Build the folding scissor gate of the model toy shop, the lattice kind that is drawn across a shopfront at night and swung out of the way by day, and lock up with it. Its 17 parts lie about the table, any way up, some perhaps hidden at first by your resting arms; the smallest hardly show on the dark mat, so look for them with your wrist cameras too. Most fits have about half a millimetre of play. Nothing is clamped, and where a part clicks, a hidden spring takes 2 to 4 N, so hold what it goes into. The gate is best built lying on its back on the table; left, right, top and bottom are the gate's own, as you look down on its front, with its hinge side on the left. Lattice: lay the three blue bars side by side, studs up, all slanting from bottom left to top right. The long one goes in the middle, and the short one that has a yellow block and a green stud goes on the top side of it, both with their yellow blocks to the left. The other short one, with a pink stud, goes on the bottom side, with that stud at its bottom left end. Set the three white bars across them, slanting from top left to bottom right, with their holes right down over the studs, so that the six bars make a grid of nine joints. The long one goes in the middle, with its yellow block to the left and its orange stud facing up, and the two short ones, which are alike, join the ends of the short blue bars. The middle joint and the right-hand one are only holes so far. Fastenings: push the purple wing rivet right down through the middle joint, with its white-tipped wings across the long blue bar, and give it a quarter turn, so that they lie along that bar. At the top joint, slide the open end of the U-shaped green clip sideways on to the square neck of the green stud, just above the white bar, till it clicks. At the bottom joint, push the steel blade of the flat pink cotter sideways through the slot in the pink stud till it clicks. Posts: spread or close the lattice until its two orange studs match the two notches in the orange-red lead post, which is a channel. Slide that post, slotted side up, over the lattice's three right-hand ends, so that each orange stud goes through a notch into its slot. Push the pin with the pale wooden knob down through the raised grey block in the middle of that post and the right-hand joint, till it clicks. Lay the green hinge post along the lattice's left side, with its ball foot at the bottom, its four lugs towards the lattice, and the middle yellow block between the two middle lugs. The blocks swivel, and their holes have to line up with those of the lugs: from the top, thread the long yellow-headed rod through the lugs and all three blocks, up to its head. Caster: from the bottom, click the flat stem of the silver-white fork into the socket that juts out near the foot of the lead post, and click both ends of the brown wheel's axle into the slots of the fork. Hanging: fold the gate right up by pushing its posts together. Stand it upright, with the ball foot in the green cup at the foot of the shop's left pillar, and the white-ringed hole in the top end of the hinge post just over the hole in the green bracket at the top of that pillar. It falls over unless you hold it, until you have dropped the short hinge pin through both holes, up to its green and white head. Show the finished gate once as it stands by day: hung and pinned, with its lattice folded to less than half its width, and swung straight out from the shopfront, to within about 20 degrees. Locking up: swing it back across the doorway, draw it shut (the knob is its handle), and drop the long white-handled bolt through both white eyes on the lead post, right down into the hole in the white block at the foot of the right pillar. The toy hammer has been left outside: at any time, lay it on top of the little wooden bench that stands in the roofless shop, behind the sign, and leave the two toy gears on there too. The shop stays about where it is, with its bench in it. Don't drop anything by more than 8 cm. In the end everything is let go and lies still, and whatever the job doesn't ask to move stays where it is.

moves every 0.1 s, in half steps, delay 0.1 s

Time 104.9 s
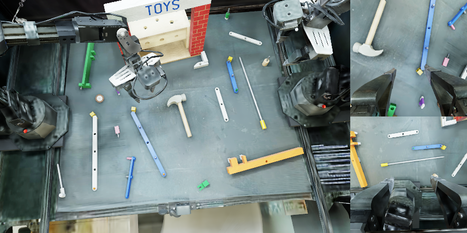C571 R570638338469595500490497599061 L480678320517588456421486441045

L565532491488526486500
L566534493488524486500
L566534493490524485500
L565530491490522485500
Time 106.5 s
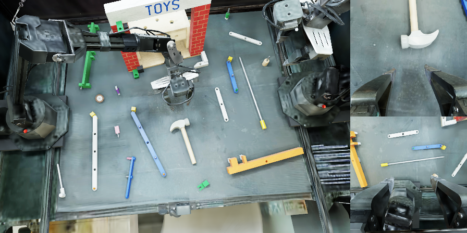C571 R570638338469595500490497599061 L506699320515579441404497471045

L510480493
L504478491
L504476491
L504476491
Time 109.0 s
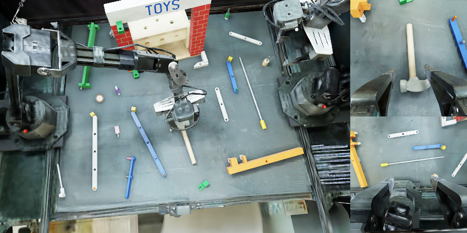C571 R570638338469595500490497599061 L510691298519578440404500471045

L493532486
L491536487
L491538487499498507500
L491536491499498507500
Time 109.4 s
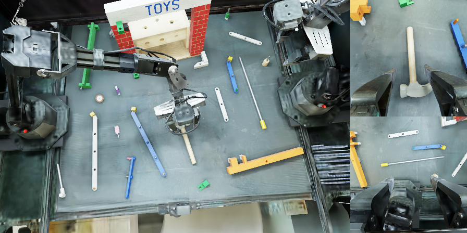C571 R570638338469595500490497599061 L510692296520578440405501470045

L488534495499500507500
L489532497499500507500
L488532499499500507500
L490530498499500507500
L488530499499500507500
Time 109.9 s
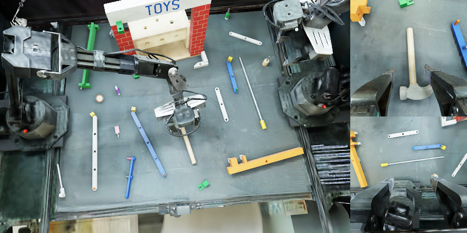C571 R570638338469595500490497599061 L510693295519578440405500470045

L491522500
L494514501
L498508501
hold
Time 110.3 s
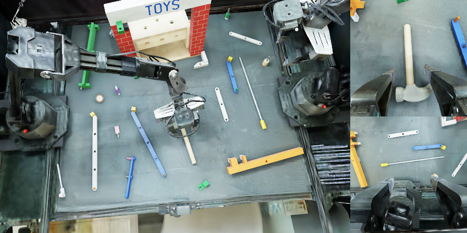C571 R570638338469595500490497599061 L509696295518578440405498470045

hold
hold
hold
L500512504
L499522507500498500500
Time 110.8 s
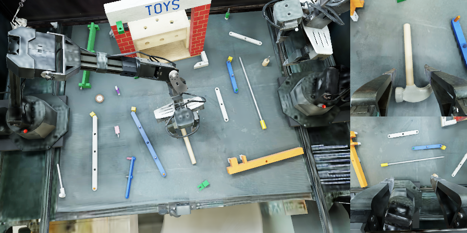C571 R570638338469595500490497599061 L509696295517578440405498470045

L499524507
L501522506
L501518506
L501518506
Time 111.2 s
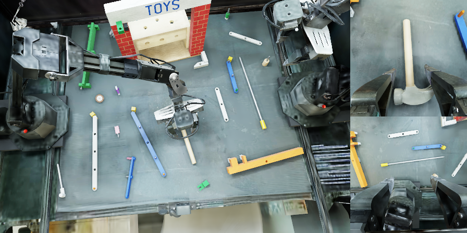C571 R570638338469595500490497599061 L509700295517578440405498470045

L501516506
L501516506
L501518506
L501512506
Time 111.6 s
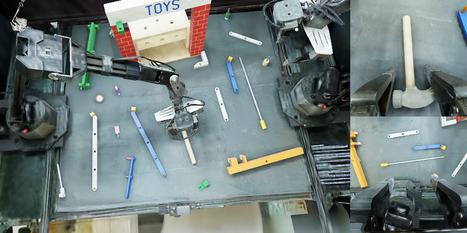C571 R570638338469595500490497599061 L509703295517578440405498470045

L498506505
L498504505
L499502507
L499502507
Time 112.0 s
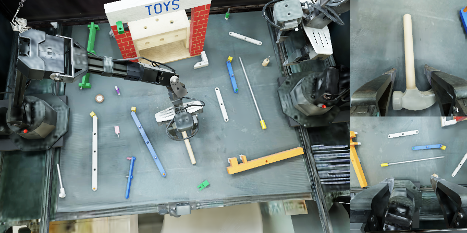C571 R570638338469595500490497599061 L509704295518578440405498470045

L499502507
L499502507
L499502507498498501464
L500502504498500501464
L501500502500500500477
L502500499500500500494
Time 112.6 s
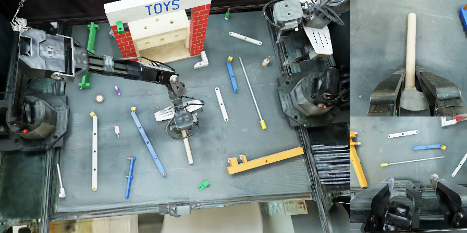C571 R570638338469595500490497599061 L509704296517578440405498470015

L502500499500500500494
L502500499500500500494
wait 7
L500476500
L502452499
L476444510502492499490
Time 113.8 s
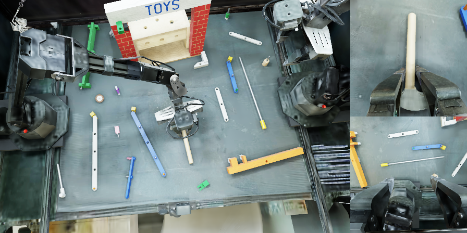C571 R570638338469595500490497599061 L508704296516578439405496469015

L456436519502484495490
L435440527502480495490
L451458523503484496490
L448462521501482497490
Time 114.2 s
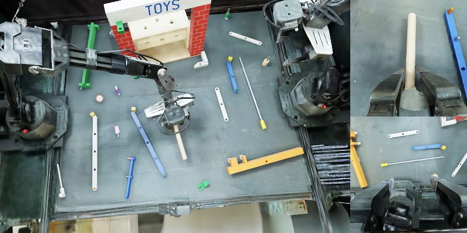C571 R570638338469595500490497599061 L500696299522579442408497462014

L438462519501480497490
L430456525501478497490
L449466520501482497490
L447468519500482500490
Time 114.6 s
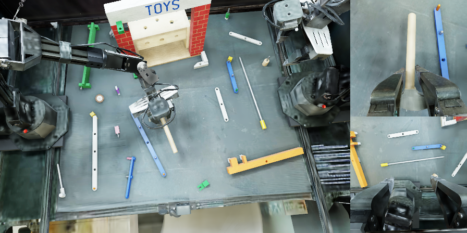C571 R570638338469595500490497599061 L491691303528579446412499452014

L436466520500480500490
L426462527501478497490
L445472520501484497490
L445474520500482500490
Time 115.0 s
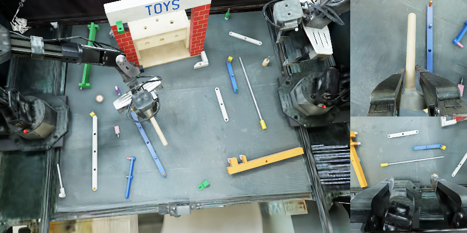C571 R570638338469595500490497599061 L481686307534579450417500444014

L433474519501480502490
L424470526500478500490
L445480520500484500490
L442480519501482502490
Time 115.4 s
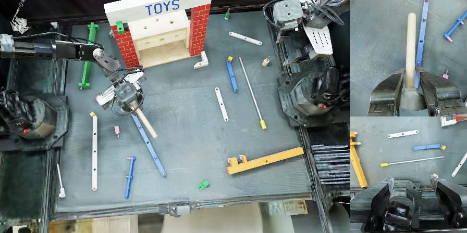C571 R570638338469595500490497599061 L472681310540579454424501435014

L434476521501480502490
L424472526501478502490
L445484520501484502490
L446482522501484502490
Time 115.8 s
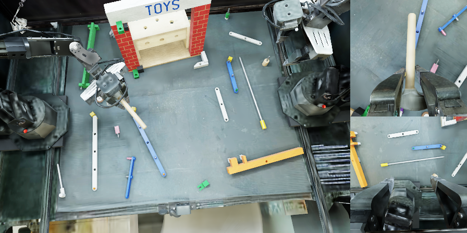C571 R570638338469595500490497599061 L462676315545580460432502427014

L441478526498480501490
L433470535500476500490
L451484523499482503490
L449478527500476500490
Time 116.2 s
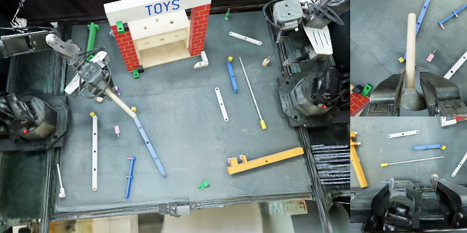C571 R570638338469595500490497599061 L454671320551579466441503419014

L440470536499466498490
L430458557502456495490
L430456561502454495490
L433454562503454496490
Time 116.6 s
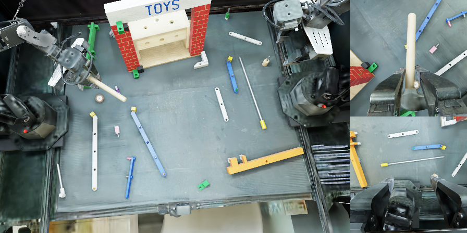C571 R570638338469595500490497599061 L444663329560578480460508409014

L437450565503454496490
L441446569504454495490
L444442570504454495490
L451448571505456497490
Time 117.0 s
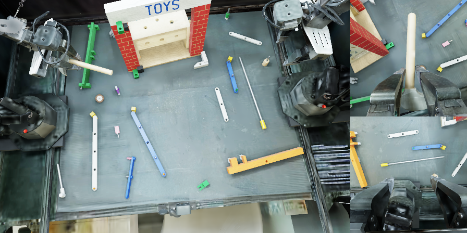C571 R570638338469595500490497599061 L434653340565576501487511401014

L457454570505460497490
L472466555504470498490
L477470559502474499490
L479470567502476499490
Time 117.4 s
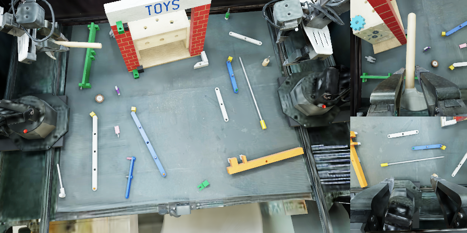C571 R570638338469595500490497599061 L428646351564575516507515401014

L480474569499476498490
L483478576499480498490
L487480583497484499490
L490480589497488499490
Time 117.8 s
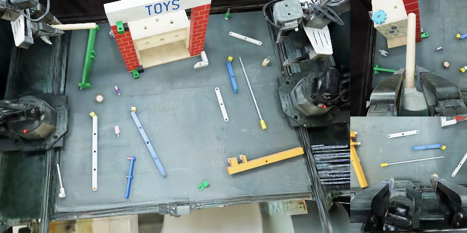C571 R570638338469595500490497599061 L425642363562575524518516403014

L493486565497492499490
L498488564499492498490
L500488574499490498490
L502486589499488498490
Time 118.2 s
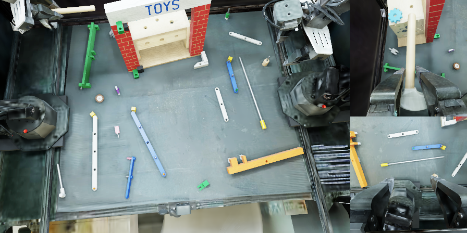C571 R570638338469595500490497599061 L425639374561575526523515404014

L501492567499492498490
L509496565497490499490
L517498572497488499490
L527496585499488498490
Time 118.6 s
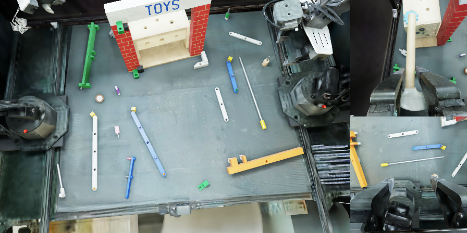C571 R570638338469595500490497599061 L425638386559575529529513405014

L524498559499494498490
L539506545499504498490
L559514539497514499490
L573518541498520501490
